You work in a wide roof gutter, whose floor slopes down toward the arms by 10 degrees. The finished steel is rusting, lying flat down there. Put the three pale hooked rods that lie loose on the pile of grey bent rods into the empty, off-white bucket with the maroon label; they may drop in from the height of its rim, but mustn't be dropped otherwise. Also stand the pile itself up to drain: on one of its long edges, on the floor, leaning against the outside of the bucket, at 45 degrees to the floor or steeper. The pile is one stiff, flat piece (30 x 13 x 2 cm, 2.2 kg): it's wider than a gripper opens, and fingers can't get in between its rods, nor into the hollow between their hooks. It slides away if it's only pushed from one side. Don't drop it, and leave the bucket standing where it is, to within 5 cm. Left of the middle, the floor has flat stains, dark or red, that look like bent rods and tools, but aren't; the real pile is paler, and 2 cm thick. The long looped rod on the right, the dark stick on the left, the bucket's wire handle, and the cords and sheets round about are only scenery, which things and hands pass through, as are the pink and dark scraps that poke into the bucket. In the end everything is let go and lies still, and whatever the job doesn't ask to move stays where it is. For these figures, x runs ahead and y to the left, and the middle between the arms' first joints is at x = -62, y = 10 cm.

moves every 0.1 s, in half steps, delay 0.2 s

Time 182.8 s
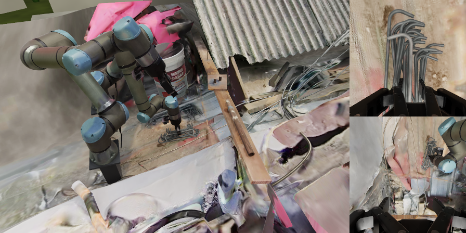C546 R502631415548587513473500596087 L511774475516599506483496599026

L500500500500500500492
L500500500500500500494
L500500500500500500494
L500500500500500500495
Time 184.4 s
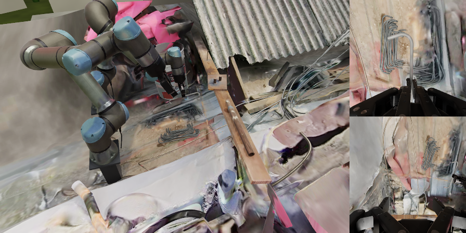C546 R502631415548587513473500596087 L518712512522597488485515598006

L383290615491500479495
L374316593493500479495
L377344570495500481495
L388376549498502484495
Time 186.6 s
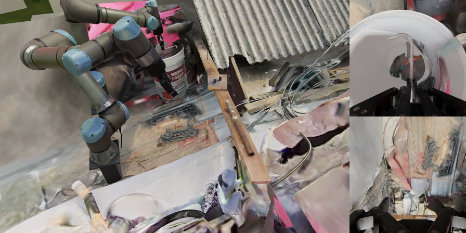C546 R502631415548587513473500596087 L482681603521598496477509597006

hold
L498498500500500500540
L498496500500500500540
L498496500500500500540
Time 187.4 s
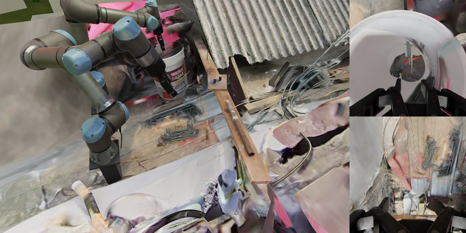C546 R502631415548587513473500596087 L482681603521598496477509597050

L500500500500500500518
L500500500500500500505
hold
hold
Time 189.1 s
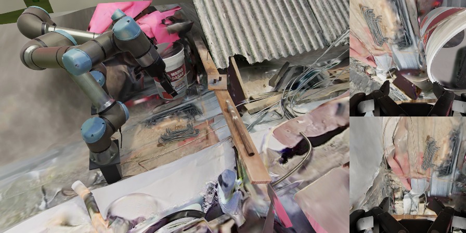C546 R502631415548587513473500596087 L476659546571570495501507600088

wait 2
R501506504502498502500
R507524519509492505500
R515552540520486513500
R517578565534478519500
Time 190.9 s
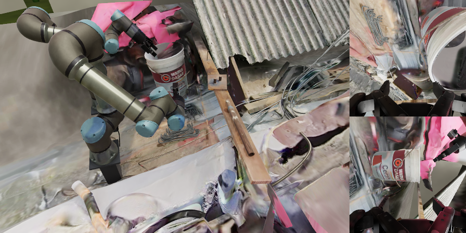C546 R510678473509512599490401513087 L476659546571570495501507600088

R519642535526546556500
R504656527514544557500
R485664518504540557500
R466664513495534554500
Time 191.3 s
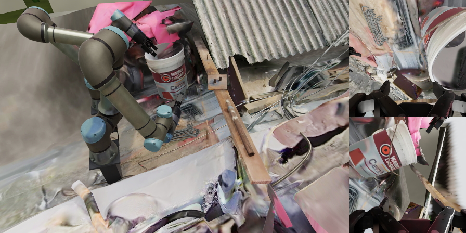C546 R514699480533499594521403492087 L476659546571570495501507600088

R450654509489528551500
R443636506486520544500
R443610504487514537500
R451582501488510527500
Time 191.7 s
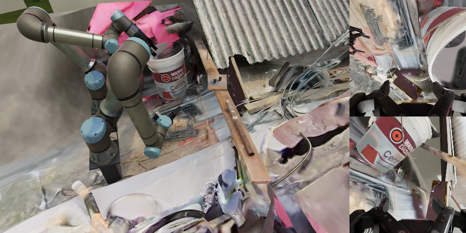C546 R508728483550517585550415487087 L476659546571570495501507600088

R468550500492506517500
R484522500497502508500
R496506499
hold
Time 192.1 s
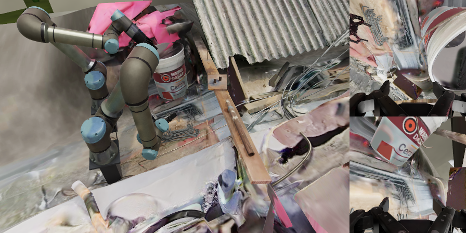C546 R500742483551531580563423489087 L476659546571570495501507600088

hold
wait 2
R500504502498502502500
R497516504495504507500
R495534505492508517500
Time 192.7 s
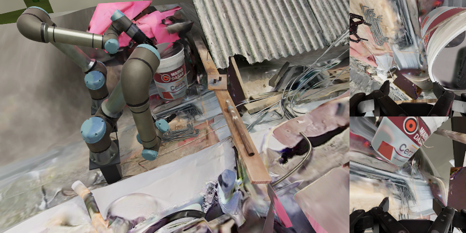C546 R500742483551531580563423489087 L476659546571570495501507600088

R491550505488514525500
R486566502483518532500
R478576497477522533500
R471580490473524535500
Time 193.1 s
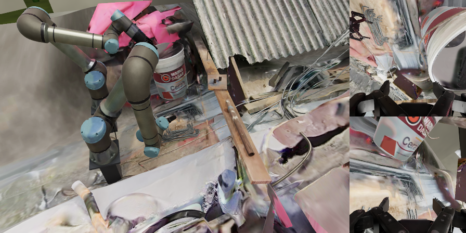C546 R498749483552541575571430489087 L476659546571570495501507600088

R464580483471528534500
R459574472469530532500
R457568464466530526500
R457556458467528520500
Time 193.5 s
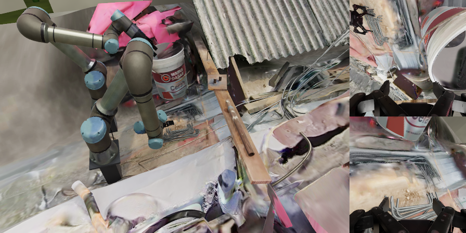C546 R493763481551564557583445487087 L476659546571570495501507600088

R460544456468526516500
R466530457472524512500
R471520460475520507500
R478512469481514503500
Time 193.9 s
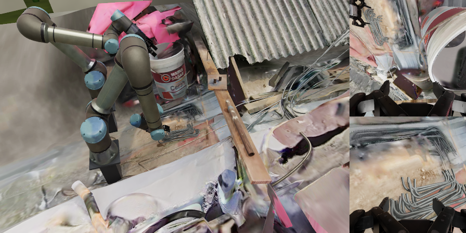C546 R485773474550580533587453483087 L476659546571570495501507600088

R487506480488508502500
R495502491494504501500
hold
hold
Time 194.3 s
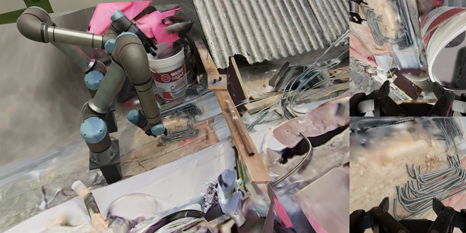C546 R482776468550584519586453480087 L476659546571570495501507600088

hold
hold
L504504499500504502500
L519512491501510504500
L539526479505520511500
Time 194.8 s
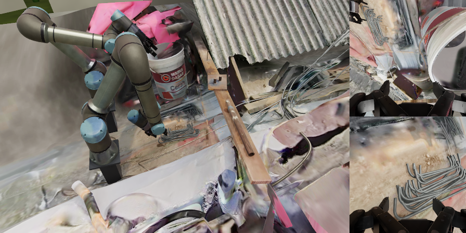C546 R482776468550584519586453480087 L476659546571570494501507600088

L561544466510530516500
L577562454511540520500
L589580442513550522500
L596596431511556524500
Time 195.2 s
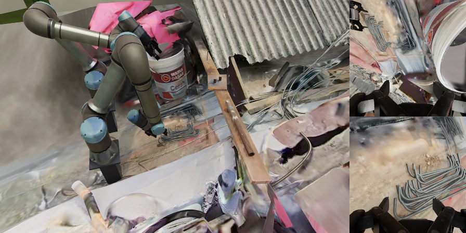C546 R482776468550584519586453480087 L486667541563577486518503598088

L598614421511562524500
L595630412509564523500
L586644405507566523500
L576654402503566523500
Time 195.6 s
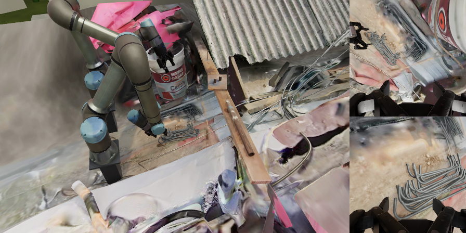C546 R482776468550584519586453480087 L501684529545585474548502588088

L562658402501564520500
L547658406499560518500
L533650412498556516500
L519636422496548516500
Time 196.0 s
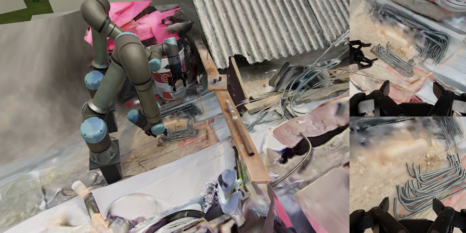C546 R482776468550584519586453480087 L515712511519591462579509561088

L509614435494540511500
L505586452495528509500
L502554470495518505500
L502522486498508502500
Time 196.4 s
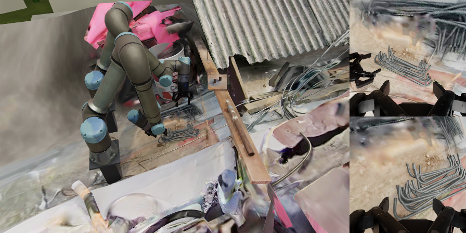C546 R482776468550584519586453480087 L518736497499590457592518535088

L501506496
hold
hold
hold
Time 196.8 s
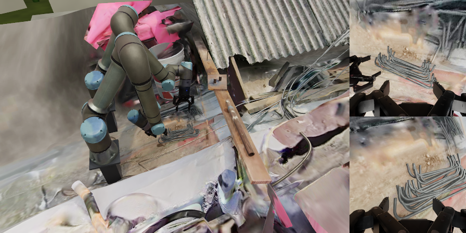C546 R482776468550584519586453480087 L518741495495590456594519529088

L514512490500506500500
L547542464498520498500
L585584429495538493500
L600616407493548491500
L588622407491548491500
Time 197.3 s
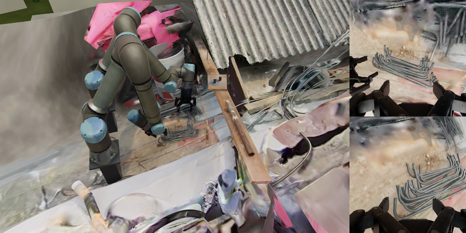C546 R482776468550584519586453480087 L523746491493589456596518522088

L556592433495534495500
L525546469496516497500
L505512493
hold
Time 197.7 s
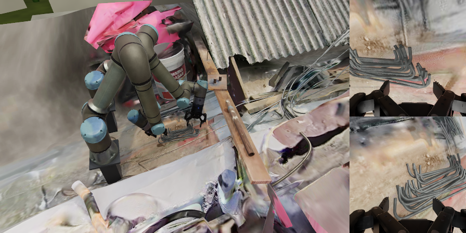C546 R482776468550584519586453480087 L537765476485588455599514496088

hold
hold
R504510501 L502512502
R510520501496500499500 L505524505
R512526502 L505528505
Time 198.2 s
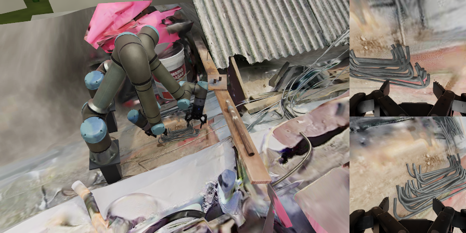C546 R482776468550584519586453480087 L538765476485588455599514495088

R512524502 L504524503
R508518501 L498518500
R510512501 L496514499
R512504502 L492506499
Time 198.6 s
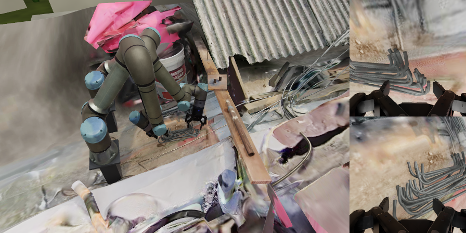C546 R484780468550585517586453481087 L538770477485588455599514495088

R514500502 L488504498
R512498502 L488502496
R512498502 L488500496
R512496502 L488500496
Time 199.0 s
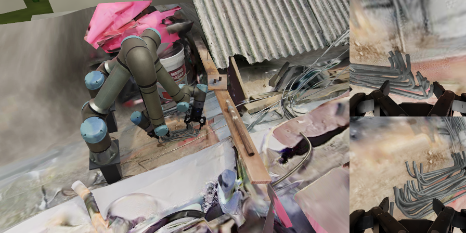C546 R486781469550585517586453481087 L536772477485588455599514495088

R516496502 L488500496
R518496502 L490500497
R518494502 L492500497
R516490502 L490496497
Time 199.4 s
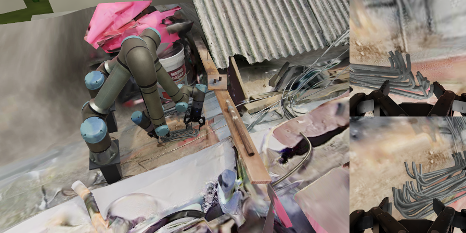C546 R486781469549586517587454482088 L536772477486588455599513495088

R516484502 L490490497
R514474500 L488482496
R514468500 L488476496
R512462500 L486472496
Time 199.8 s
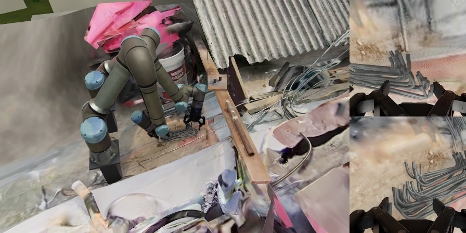C546 R485780469549586517587454482088 L535770476486588455599513495088

R514462502 L486468496
R514470502 L488478496
R516482502 L490490497
R518488502 L492500497
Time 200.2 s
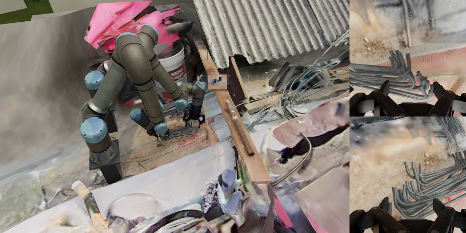C546 R485775468549586517587454482088 L534766476486588455599513495088

R518490502 L492500497
R518492502 L492500497
R518492502 L492500497
R518492502 L492500497
R518492502 L492500497
R518492502 L492500497
R518492502 L492500497
R518492502 L492500497
R518492502 L492500497
R518492502 L492500497
R518492502 L492502497
R518490513506498497500 L493500509504498503500
R517488523510496497500 L491498521508496503500
R518486529512494498500 L492494531512494504500
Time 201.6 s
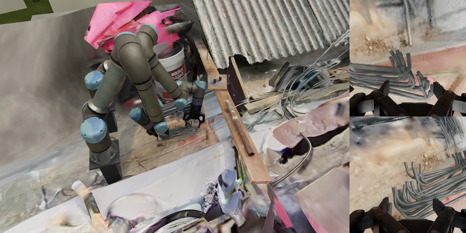C546 R484775468548586518587455482088 L534765476486588455599513495088

R520486529513496496500 L492494531512494504500
R520488529513496496500 L494494531512494504500
R520488529513496496500 L494494531510494503500
R518488529512494498500 L492496531509494505500
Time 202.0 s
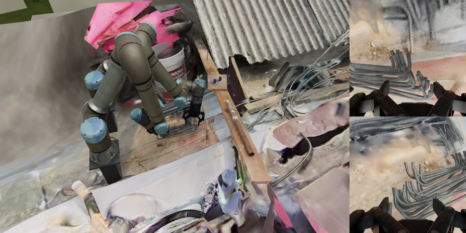C546 R484774473547585525588457482088 L534764482487591460599514500088

R520488529512494498500 L494494531512494504500
R520488527510496497500 L492496527510494503500
R520490527511496495500 L494494527510494503500
R520490527510496497500 L492494529509494505500
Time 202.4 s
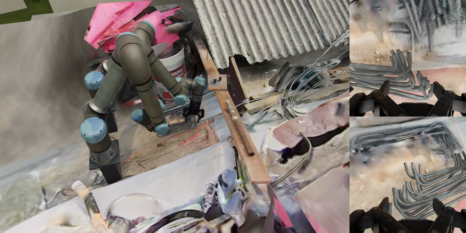C546 R485773478545583533589459482088 L534763487488593466599515504088

R520488529512494498500 L492494531511494506500
R520488529512494498500 L494494531512494504500
R521488523510496497500 L495496523508496503500
R521490523510496497500 L495496523510496503500
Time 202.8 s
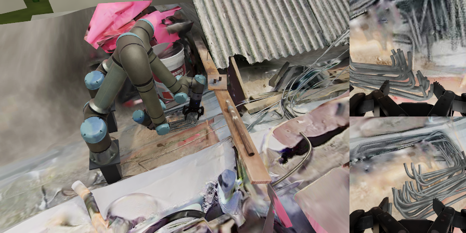C546 R485772483543581540590461483088 L534762494487595473598516510088

R519490523510496497500 L490496525509494505500
R520490529512496498500 L494494531512494504500
R522488529512496498500 L494494531510494503500
R522490527512496498500 L494496529510494503500
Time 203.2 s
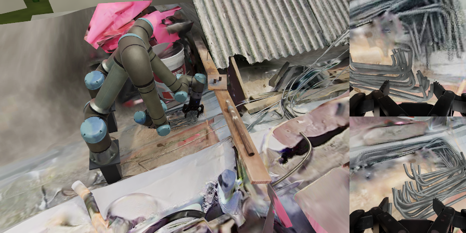C546 R485771486541579546591463483088 L534761498487597477598516513088

R520488527512494498500 L494494527509494505500
R522490527512494498500 L494494529511494506500
R522488529512494498500 L494494531511494506500
R520490529512496500500 L494496531512494504500
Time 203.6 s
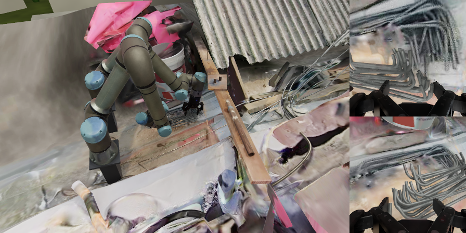C546 R485771491538576553592465484088 L534761504487598483597516518088

R522488529512496500500 L494494531512494504500
R522488529512496500500 L494494531511494506500
R522488529512494498500 L494494531511492506500
R522488529512494498500 L494494531511492506500
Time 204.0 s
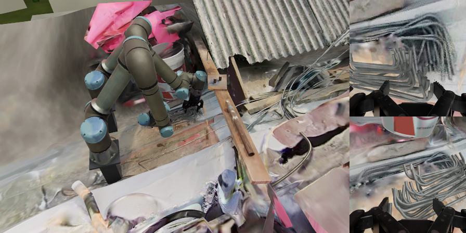C546 R486770496535573559593468485088 L534760510486599490596516523088

R522488529512494500500 L496496532512492504500
R520490527512494500500 L494496531511494506500
R524490519508496499500 L495496520508496503500
R520490519508496499500 L493496519507496505500
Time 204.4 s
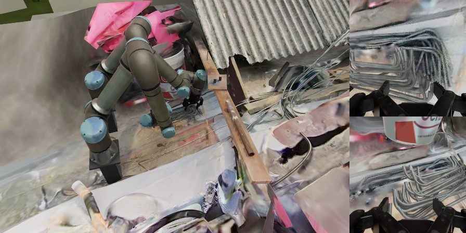C546 R486769501531569566595470486088 L534759516484599497595516528088

R500500500500500500500 L500500500500500500500
R500500500 L500500500500500500500
R477510489 L497502495
R494502499 L494502501
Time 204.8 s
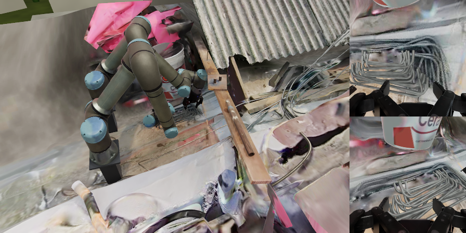C546 R487769503530567568595471487087 L534758518483599500594516530088

hold
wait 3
R496502499488502496500 L500502500492500497500
R492504499479504493500 L500506500486502496500
R490504499471504490500 L500508502480504495500
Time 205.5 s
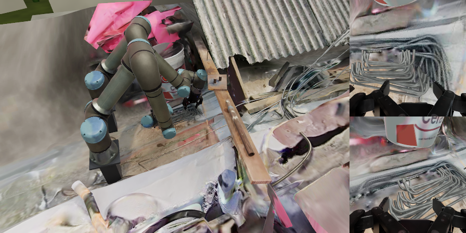C546 R485770502530568567595471487087 L533759518483598499594517530088

R494504497471504490500 L502508502482504496500
R498502498481502493500 L500506502486502496500
R498502500483502494500 L498506502488500496500
R496502499482504496500 L498506502488502496500
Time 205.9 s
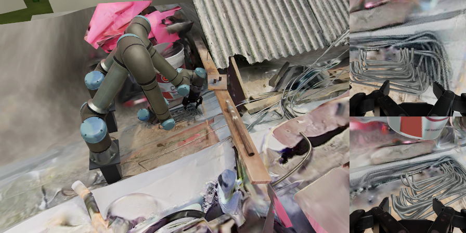C546 R483771502536577553593464491087 L533760518486598488595517526088

R496502499481504493500 L500506502488502496500
R498500498483504494500 L500506500488502496500
R498500500485502494500 L500506502488500496500
R498500502485502494500 L498506502488502496500
